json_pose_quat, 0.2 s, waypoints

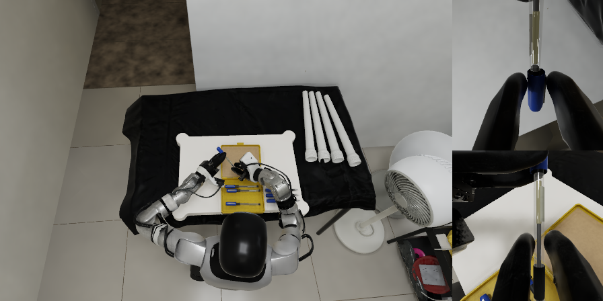R 336 28 195, 43 76 -48, 85 -52 -7, 7. L 367 82 226, 82 -57 -2, 31 47 -83, 16. Camera -119 39 1155, 48 3 -88, 10 -100 2
{"right": {"position": [0.336, 0.028, 0.195], "rotation": [0.274, -0.760, -0.403, -0.429], "gripper": 0.007}, "left": {"position": [0.367, 0.082, 0.226], "rotation": [0.493, -0.128, 0.701, -0.499], "gripper": 0.016}}

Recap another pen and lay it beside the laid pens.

{"right": {"position": [0.336, 0.027, 0.194], "rotation": [0.274, -0.760, -0.405, -0.428], "gripper": 0.000}, "left": {"position": [0.351, 0.061, 0.208], "rotation": [0.490, -0.132, 0.699, -0.503], "gripper": 0.000}}
